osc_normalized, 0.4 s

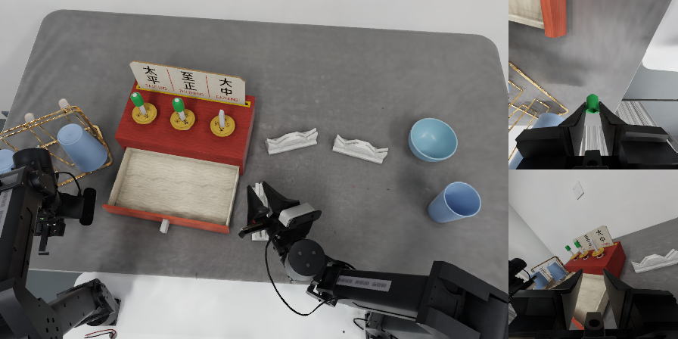R 248 -20 169, 86 50 -6, 42 -77 -48, 38. L 177 432 75, -4 31 -95, -99 -11 1, 22. Camera -1 -8 876, 38 0 -92, 5 -100 2

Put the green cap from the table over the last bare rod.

[0.008, 0.047, 0.021, 0.358, 0.272, 0.028, 0.14, 0.127, -0.307, 0.101, -0.308, -0.015, 0.040, 0.90]
